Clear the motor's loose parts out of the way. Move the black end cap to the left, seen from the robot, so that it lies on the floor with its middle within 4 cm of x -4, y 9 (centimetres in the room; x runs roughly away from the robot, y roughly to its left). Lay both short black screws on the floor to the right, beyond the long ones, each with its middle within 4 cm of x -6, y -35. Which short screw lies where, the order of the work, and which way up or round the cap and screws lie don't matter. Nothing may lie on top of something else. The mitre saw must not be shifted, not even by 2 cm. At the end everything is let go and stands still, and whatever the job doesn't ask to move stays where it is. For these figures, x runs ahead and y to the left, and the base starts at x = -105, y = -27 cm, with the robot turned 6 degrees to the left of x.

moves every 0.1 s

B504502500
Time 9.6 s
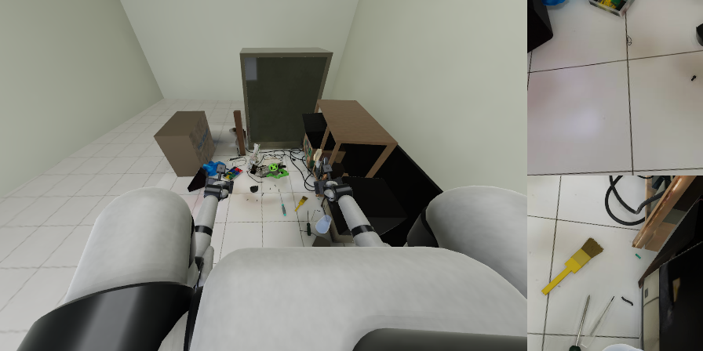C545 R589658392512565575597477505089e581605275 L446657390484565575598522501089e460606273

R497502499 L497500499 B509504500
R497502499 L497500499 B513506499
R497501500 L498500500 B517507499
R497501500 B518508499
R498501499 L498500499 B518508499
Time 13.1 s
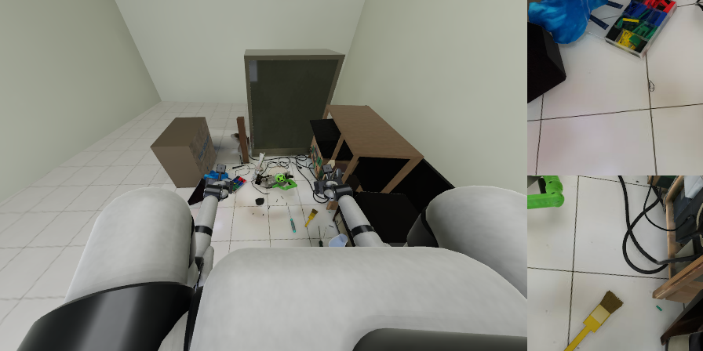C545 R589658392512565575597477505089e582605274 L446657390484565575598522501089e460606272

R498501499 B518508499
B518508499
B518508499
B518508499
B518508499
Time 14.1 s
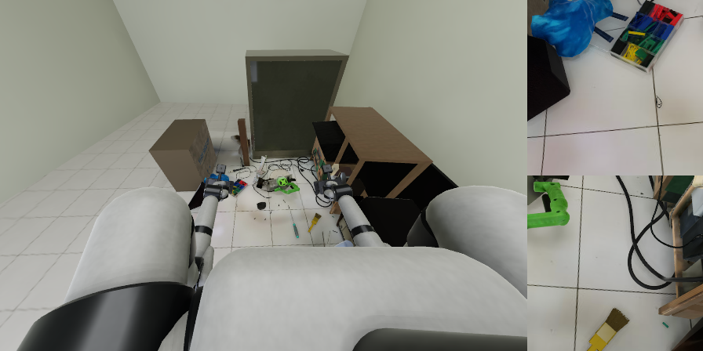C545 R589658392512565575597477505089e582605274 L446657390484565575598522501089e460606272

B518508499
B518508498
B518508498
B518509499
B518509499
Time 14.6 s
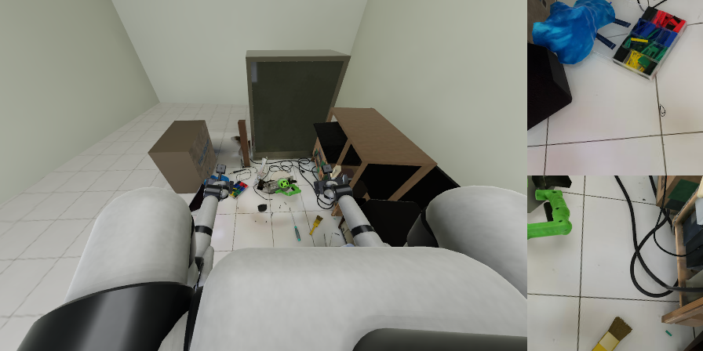C545 R589658392512565575597477505089e582605274 L446657390484565575598522501089e460606272

B518509499
B518508499
B518508499
B518508499
B518508499
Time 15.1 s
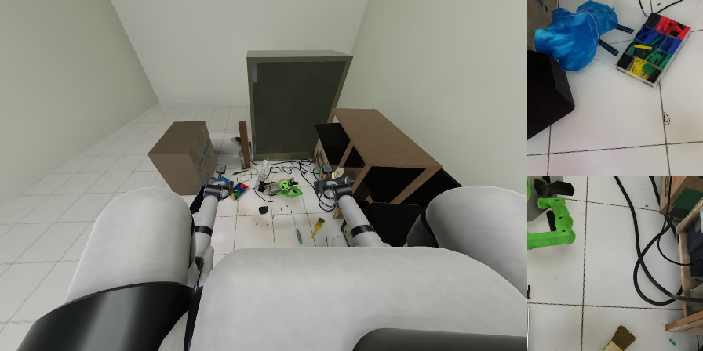C545 R589658392512565575597477505089e582605274 L446657390484565575598522501089e460606272

B518508499
B518508499
B518508499
B518508499
B518508498
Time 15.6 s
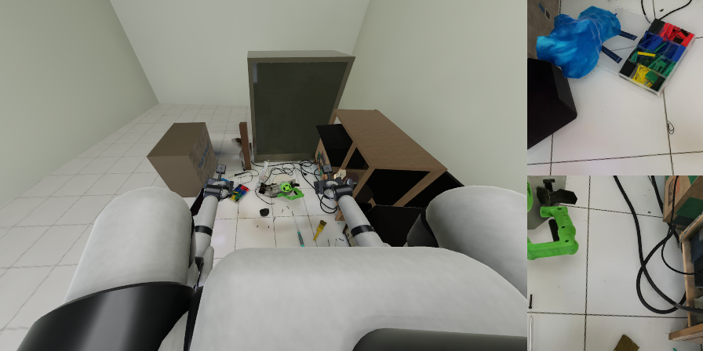C545 R589658392512565575597477505089e582605274 L446657390484565575598522501089e460606272

B518508498
B518508499
B518508499
B518508499
B518509499
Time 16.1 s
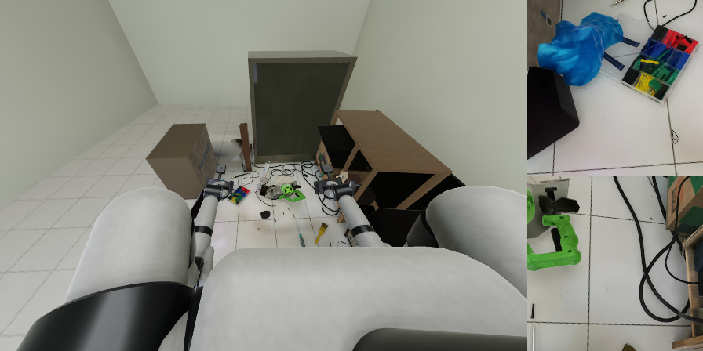C545 R589658392512565575597477505089e582605274 L446657390484565575598522501089e460606272

B518509499
B518509499
B518508499
B518508499
B518508499
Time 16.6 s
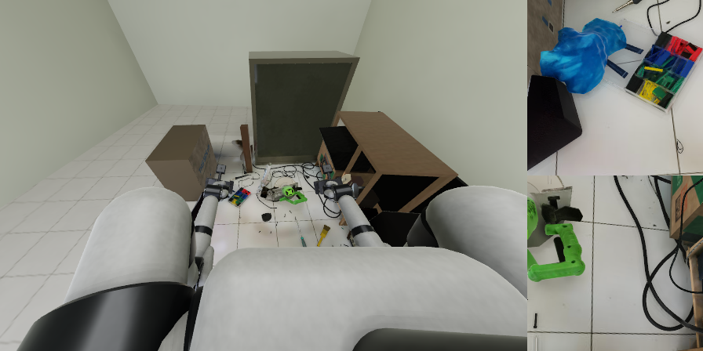C545 R589658392512565575597477505089e582605274 L446657390484565575598522501089e460606272

B518508498
B518508498
B518508499
B518508499
B518508499
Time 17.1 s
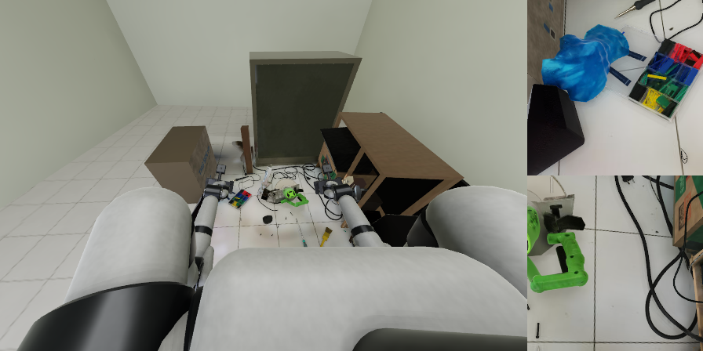C545 R589658392512565575597477505089e582605274 L446657390484565575598522501089e460606272

B518508499
B518508499
B518508499
B518508499
B518508499
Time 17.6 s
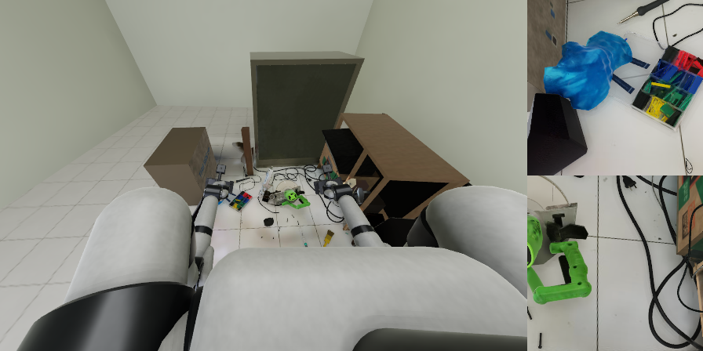C545 R589658392512565575597477505089e582605274 L446657390484565575598522501089e460606272

B518509499
B518509498
B518509498
B518508499
B518508499
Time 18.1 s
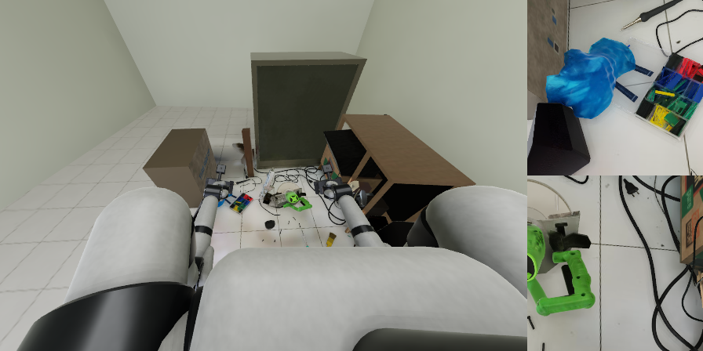C545 R589658392512565575597477505089e582605274 L446657390484565575598522501089e460606272

B518508499
B518508499
B518508499
B518508499
B518508499
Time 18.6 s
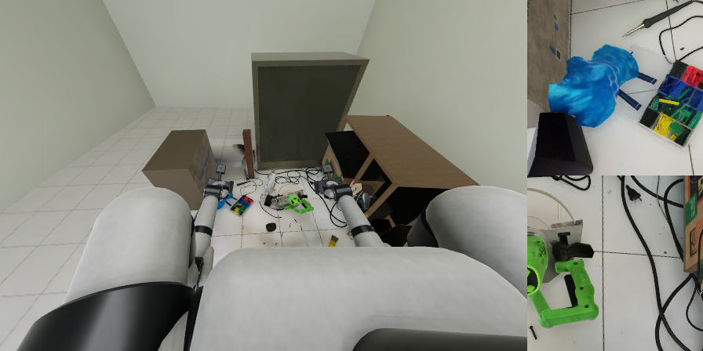C545 R589658392512565575597477505089e582605274 L446657390484565575598522501089e460606272

B518508499
B518508498
B518508498
B518508499
B518508499
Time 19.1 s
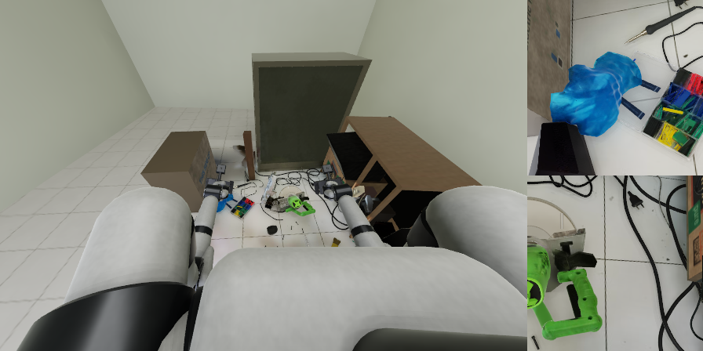C545 R589658392512565575597477505089e582605274 L446657390484565575598522501089e460606272

B518509499
B518509499
B518509499
B518508499
B518508499
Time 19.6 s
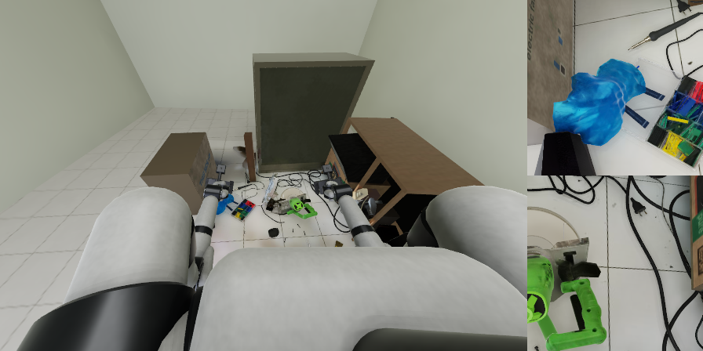C545 R589658392512565575597477505089e582605274 L446657390484565575598522501089e460606272

B518508499
B518508499
B518508499
B518508499
B518508499
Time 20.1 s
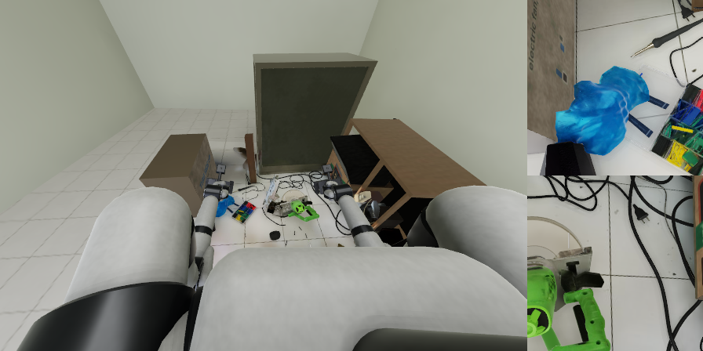C545 R589658392512565575597477505089e582605274 L446657390484565575598522501089e460606272

B518508498
B518508498
B518508499
B518508499
B514507499
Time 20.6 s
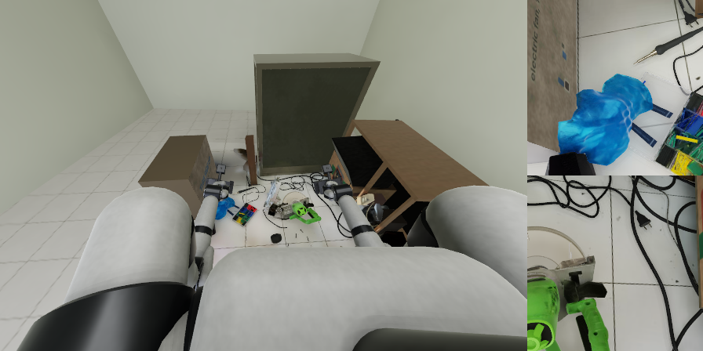C545 R589658392512565575597477505089e582605274 L446657390484565575598522501089e460606272

B509505499
B505503500
hold
hold
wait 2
R498502495498493497495 L510502497498504500500
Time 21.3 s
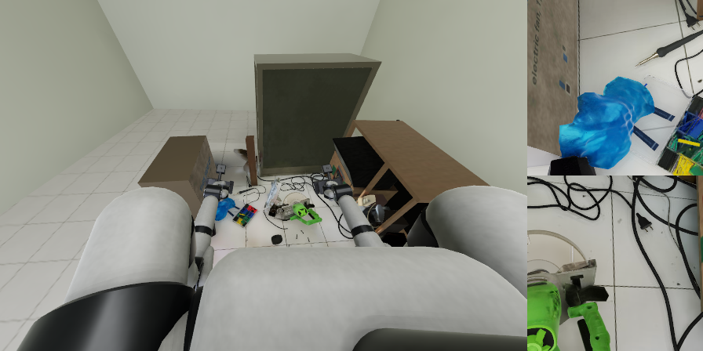C545 R589657392511565575597476506088e583605274 L446657390485565575598522501089e460606272

R496504489497487494495 L519503493497507500500
R494508479494477490492 L535507486494514500500
R494513472492471487492 L544510480492518501500
R494513469491468485492 L548512477491520501500
R495511470492467485492 L546511478491519502500
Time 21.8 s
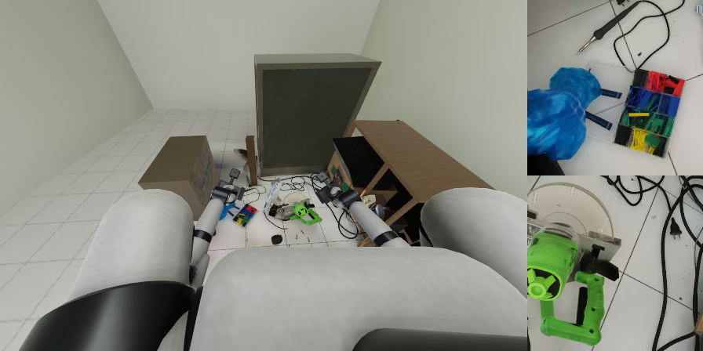C545 R584661381492573568579463549073e599598268 L466661382504573568594520473089e456605269

R494509470492467485492 L546510478491519502500
R495508471492467485492 L547508480491520501500
R494505474493466485492 L546504483492520501500
R494505474493466485492 L544503485493520502500
R495506473492467485492 L546504484492520502500
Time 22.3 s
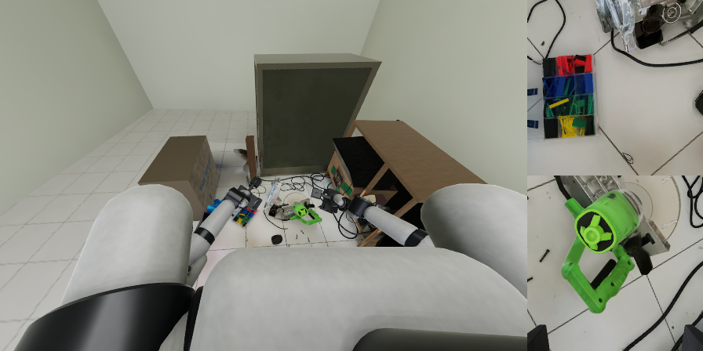C545 R579666366477585547527459587057e613584268 L493667371525583550578513439089e452601271

R494506473492467486492 L546506483492520502500
R494507474492467486492 L544506484492519502500
R496508474492468485492 L545506484492519501500
R498509472492468485492 L543504487493517500500
R496508473492467485492 L540502490495516500500
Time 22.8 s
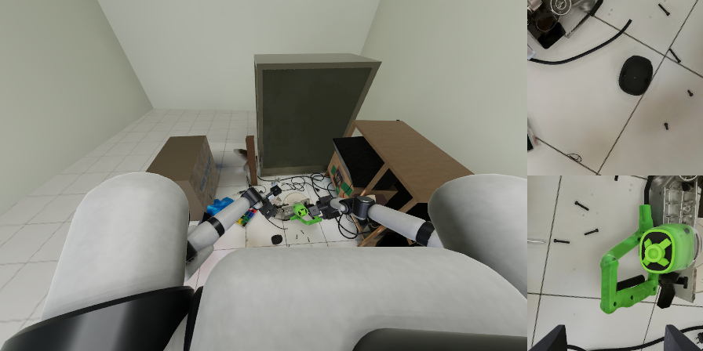C545 R574670352479595522464472589041e617576272 L514672360536589526554502416089e454597280

R497509473492468485492 L529500494497512501500
R496509474492468485492 L522499496498509500500
R496508476492471487492 L511498501499504500500
R494506479493473489494 L504498502
R498505485495480491500 L501498502
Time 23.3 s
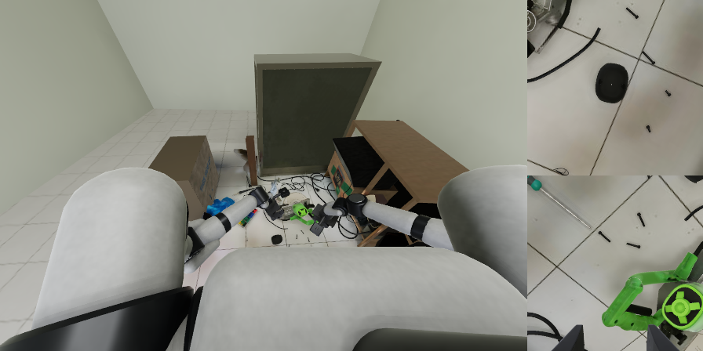C545 R571674339495600503421495561027e615573276 L522673358539590519546499411089e457595284

R499504489497486493500 L501498502
R502502495498493496500 L501498502
R502501497499498498500 L501498502
R503501500 L501498502
R503502499
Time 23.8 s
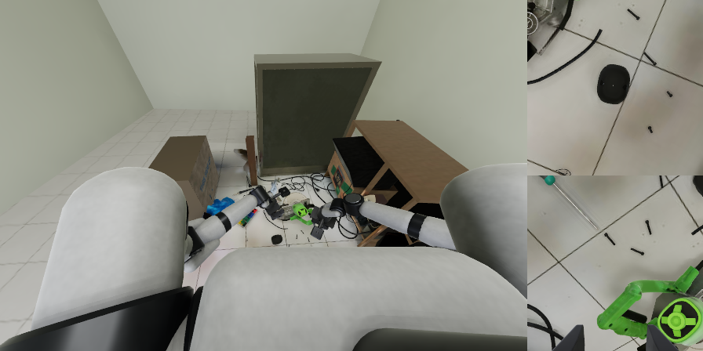C545 R571675337499600501415499553027e614574277 L522672359539590520546500411089e457595285

R503502498
R503501498
R503501499
R502502499
R502502499
R503501499
R503501499
R502501498
R502501499
R503509498e500507501 L500508500e500507500
R503516498e500514500 L500515500e500514500
R502521497e501519500 L501518499e498520500
R502523499e502523501 L500521499e497525500
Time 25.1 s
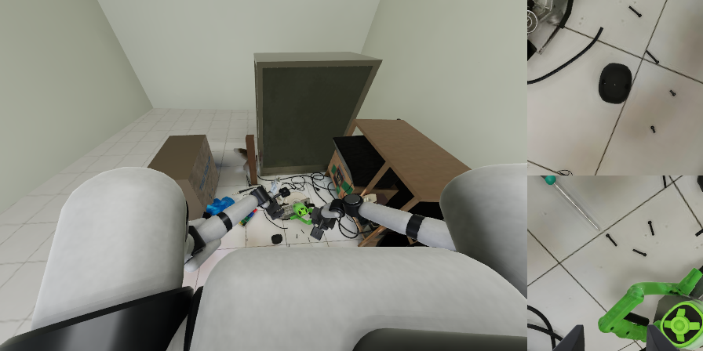C545 R571675337500600501415499553027e614574277 L522672359539590520545500411089e458595285

R500524499e501524501 L500523499e498525500
R500523499e500523501 L499524499e498524500
R501522498e501522500 L498522499e497523500
R502524499e502523501 L499523499e497526500
R501524499e501524501 L500524499e498525500
